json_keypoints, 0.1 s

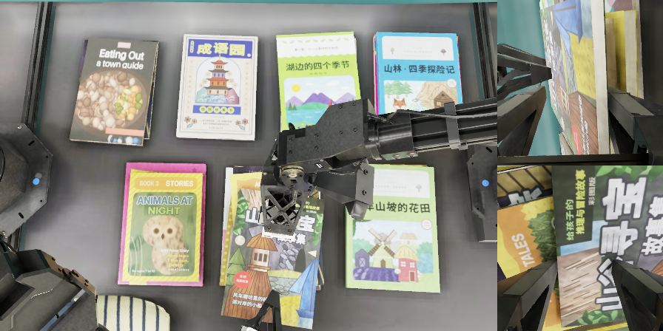R -41 -36 74, -12 2 -99, -98 13 12, 40. L -201 -25 71, 88 -38 -28, -27 9 -96, 40. Camera -169 0 809, 25 2 -97, 2 -100 -2
{"right": {"points": [-26.8, -38.7, 192.9, -11.7, -39.9, 70.1, -70.9, -32.2, 77.4]}, "left": {"points": [-306.9, 19.9, 104.6, -209.0, -22.4, 41.9, -193.0, -28.0, 99.5]}}

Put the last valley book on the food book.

{"right": {"points": [-16.0, -46.2, 217.4, -1.6, -47.9, 94.6, -60.3, -40.0, 102.1]}, "left": {"points": [-313.0, 21.6, 102.9, -210.4, -23.5, 53.3, -200.1, -26.1, 102.0]}}
